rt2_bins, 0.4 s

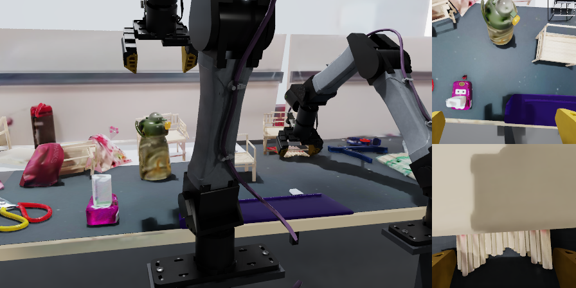R 539 -200 13, 46 -8 -88, -16 -99 0, 84. L 274 273 307, 49 0 -87, 1 -100 1, 93. Camera -497 368 339, 93 -26 -25, -27 -96 0

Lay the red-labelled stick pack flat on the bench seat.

0 110 131 129 130 131 128 136 128 128 128 128 128 128 0
